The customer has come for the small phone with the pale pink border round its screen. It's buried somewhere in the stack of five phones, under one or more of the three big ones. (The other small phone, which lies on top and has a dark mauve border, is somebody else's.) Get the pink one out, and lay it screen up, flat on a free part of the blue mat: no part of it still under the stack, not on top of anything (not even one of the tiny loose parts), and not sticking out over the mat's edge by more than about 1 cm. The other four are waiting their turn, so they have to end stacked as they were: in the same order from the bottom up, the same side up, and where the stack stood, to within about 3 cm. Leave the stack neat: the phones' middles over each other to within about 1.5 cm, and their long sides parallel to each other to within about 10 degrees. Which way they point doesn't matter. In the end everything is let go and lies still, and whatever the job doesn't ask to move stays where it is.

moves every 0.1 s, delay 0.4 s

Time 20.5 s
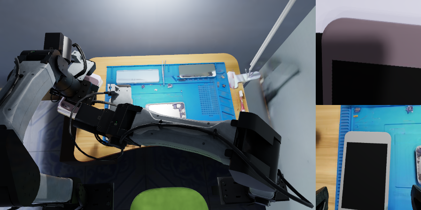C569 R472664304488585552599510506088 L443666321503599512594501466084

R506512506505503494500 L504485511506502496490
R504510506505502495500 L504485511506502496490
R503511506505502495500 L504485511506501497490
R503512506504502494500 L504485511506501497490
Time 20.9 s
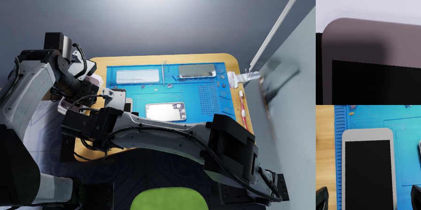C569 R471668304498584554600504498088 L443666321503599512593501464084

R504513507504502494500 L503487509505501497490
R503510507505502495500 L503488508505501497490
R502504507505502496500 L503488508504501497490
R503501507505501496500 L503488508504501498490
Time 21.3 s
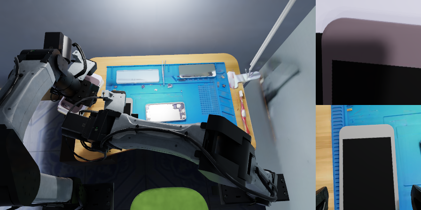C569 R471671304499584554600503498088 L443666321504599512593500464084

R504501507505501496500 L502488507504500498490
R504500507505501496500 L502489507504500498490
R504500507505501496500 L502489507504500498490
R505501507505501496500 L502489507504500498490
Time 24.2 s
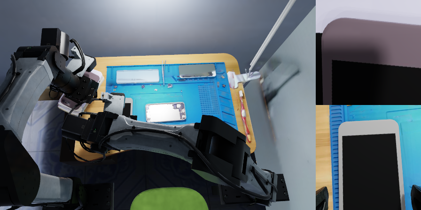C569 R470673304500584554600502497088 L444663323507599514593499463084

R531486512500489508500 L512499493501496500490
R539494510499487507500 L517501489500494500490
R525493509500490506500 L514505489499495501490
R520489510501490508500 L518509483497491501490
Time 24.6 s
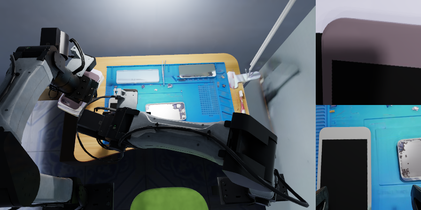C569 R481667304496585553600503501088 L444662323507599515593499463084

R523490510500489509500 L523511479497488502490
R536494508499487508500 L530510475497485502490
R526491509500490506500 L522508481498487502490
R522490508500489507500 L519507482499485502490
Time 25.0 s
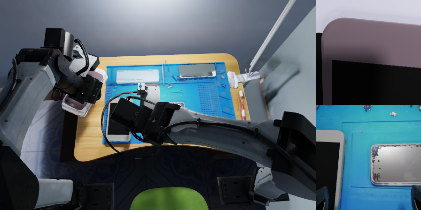C569 R493666306487586549599510509088 L448660322508598518594499466084

R524492506500487508500 L519509480498483502490
R538496505498486508500 L523510476498481503490
R527494506500489506500 L519509481498485503490
R522492505500487507500 L513515483498485503490
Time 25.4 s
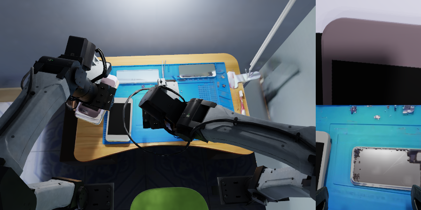C569 R504665308476586545597518517088 L458660316508598518596498473084

R523494503499485507500 L509521484498485504490
R533496503498486507500 L510525483498485505490
R527495502500488506500 L510521487499488504490
R517497497499487504500 L503523495501490503490
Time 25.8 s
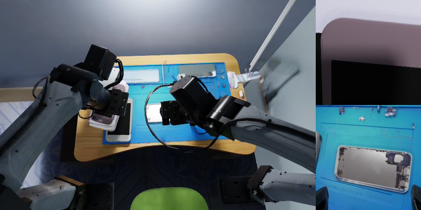C569 R515664310466585540593527524088 L468660311507598519598497483084

R511500494499488503500 L497526500501492504490
R511500495498491502500 L493528501501494505490
R512500496499493501500 L494526501500496505490
R510499496499494501500 L495525502500497505490
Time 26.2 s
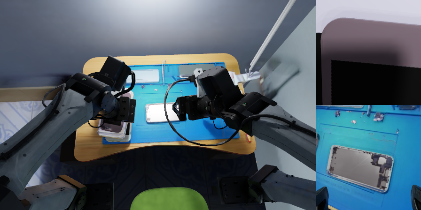C569 R525662312456582536589534530088 L472664306505599516600497492084

R509500497499495500500 L495525501500498505490
R508501496499496500500 L494524499499498505490
R508501497499496500500 L493524499499498505490
R509501497499497500500 L493523499499498505490
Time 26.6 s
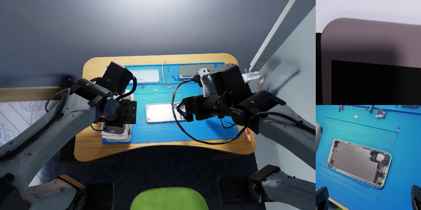C569 R527662312451581532585537536088 L473668306504598518600496496084

R508500497499497500500 L494522498499499505490
R506500497 L494519497499499506490
R504500497 L494516498499499506490
R504501497 L493515497498498506490
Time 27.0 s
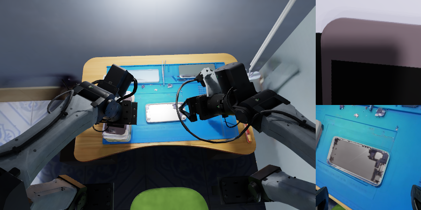C569 R529662312449580530584539539088 L473671306505598518600496497084

R504501498 L492515497498498506490
R504501498 L492515497498498506490
R504501498 L492514497498498506490
R504501498 L493514497498498506490
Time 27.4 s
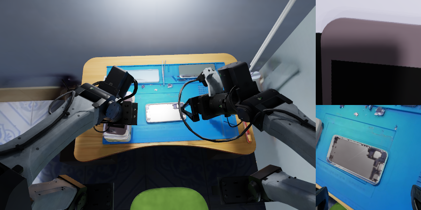C569 R530662312448580529583540540088 L473673306505598519600496497084

R504501498 L493514497498499506490
R504500498 L493514497498499506490
R502500498 L492513497499498505490
L493513497499499505490
L493513497499499505490
L493513496498499506490
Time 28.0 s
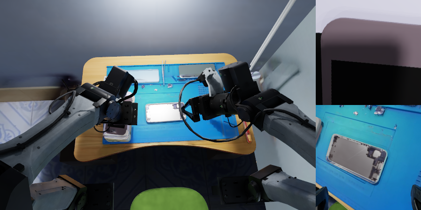C569 R531662312448580528583539540088 L473673306505598518600496497084

L493513496498499506490
L493513495498499506490
L492513496498499506490
L492513496498499506490
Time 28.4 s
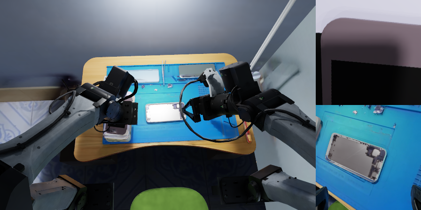C569 R531662311448581528583539540088 L473673307505598519600496497084

L492513496498498506490
L493513495498499506490
L492513496498499506490
L492513496498498506490
L492513496498498506490
L492513496498499506490
L492513496498499506490
L492513496498499506490
L492513495498499506490
L492513496498499506490
L493513496498499506490
L492513496498499506490
L492513496498499506490
L492513496498499506490
L493513495498499506490
L493513495498499506490
L493512496498499505490
L494511497499499504490
L494510497499499504490
L494510497499499504490
L494510497499499504490
L494510497499499504490
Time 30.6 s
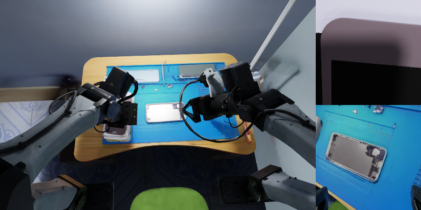C569 R531662311448581528583539540088 L472674306503598518600497497084

L494510497499499504490
L495509497499499504490
L495509497499499504490
L495508497498499503490
L496507498499499503490
L497506498499499503490
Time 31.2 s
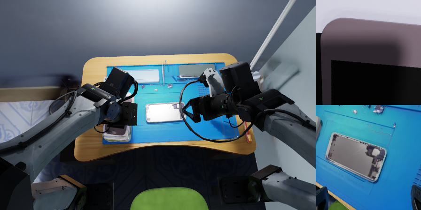C569 R531662311448581528583539540088 L472674306503598519600497497084

L496509497499499503490
L495511496498498504490
L494513496498498505490
L494513496498498505490
L494512496498499505490
L495510496499499504490
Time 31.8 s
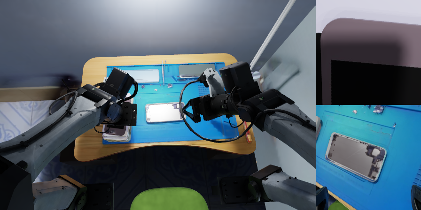C569 R531662311448581528583539540088 L472675306502598518600499498084

L496508497499499504490
L496507497499499503490
L496506497499499503490
L496506497499499503490
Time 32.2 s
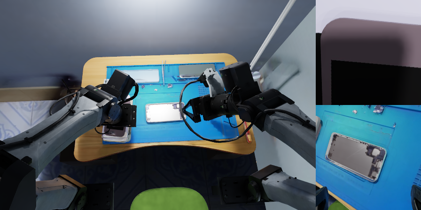C569 R531662311448581528583539540088 L471677306500599517600501499084

L496506497499499503490
L496506497499499503490
L496506497499499503490
L496506497499499503490
L497506497
L498504497
L498504498
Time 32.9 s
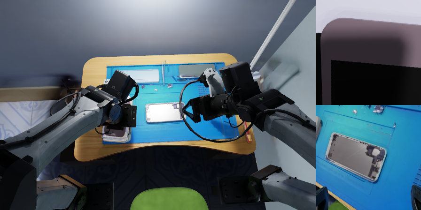C569 R531662311448581528583539540088 L471678306499598517600501499084

L498504498
L498504498
L498504498
L498504498
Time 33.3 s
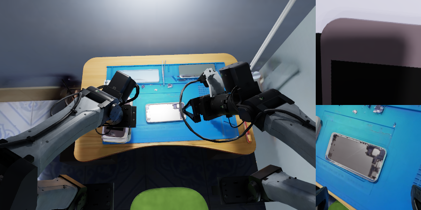C569 R531662311448581528583539540088 L470678306498598517600502500084

L498504498
L498504498
L500500500500500500490
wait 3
L500497499
L499495500
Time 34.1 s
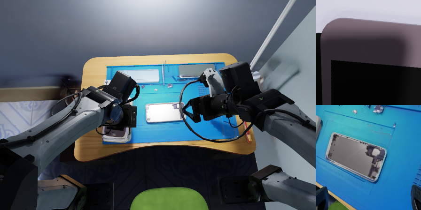C569 R531662311448581528583539540088 L471678306498598518600502500084

L500493500
L500491500
L501491500
L502491500
L503491500501501500490
L503491500
L503491500
L503491500
L503492500
L503492500
L503492502
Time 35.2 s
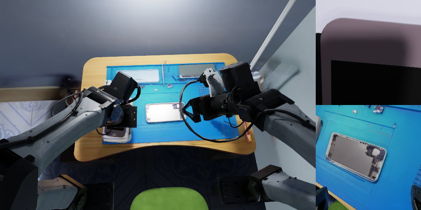C569 R531662311448581528583539540088 L471678306497598518600504500084

L503492502
L503492503
L503492503
L503492503
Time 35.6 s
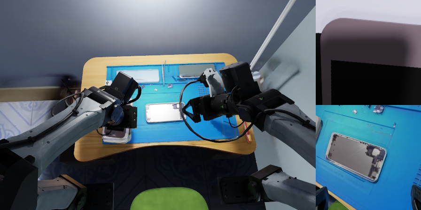C569 R531662311448581528583539540088 L471678305496598517600504499084

L503492503
L503492503
L503492503
L503493504
L504493505502501497490
L504494505502501497490
L503496504
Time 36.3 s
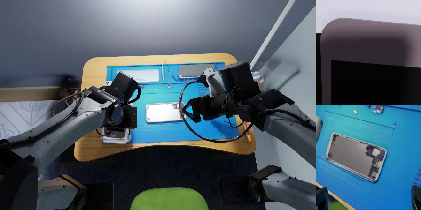C569 R531662311448581528583539540088 L470678305496599517600505499084

L503497503
L504497503
L504496503
L503497504
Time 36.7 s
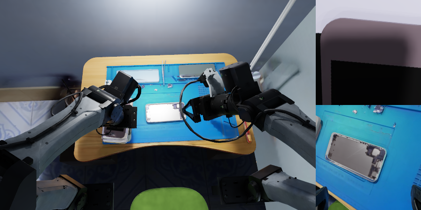C569 R531662311448581528583539540088 L471677305496598517600504499084

L503496504
L503496504
L504497504
L504496504
L504496504
L505497505502501497507
L505498507502501496500
L506499509502501495500
L506499509502501494500
L506500509502501495500
L505500510502501495500
L505500509502501496500
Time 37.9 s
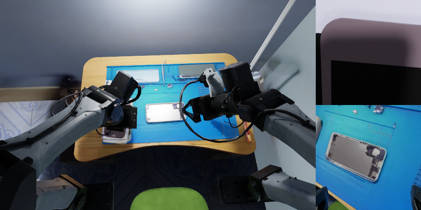C569 R531662311448581528583539540088 L471677304496599516600504498084

L504500508502500496500
L504500508502500497500
L504500508502500497500
L503500507502500497500
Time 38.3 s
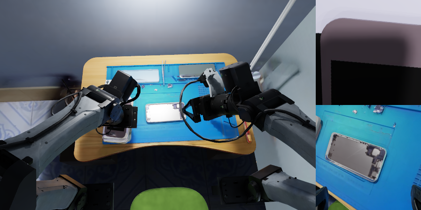C569 R531662311448581528583539540088 L471677305499599516600502498084

L503500507502500497500
L503500507502500497500
L503500507502500497500
L503500507502500497500
L503500506
L503501504
L502501502
hold
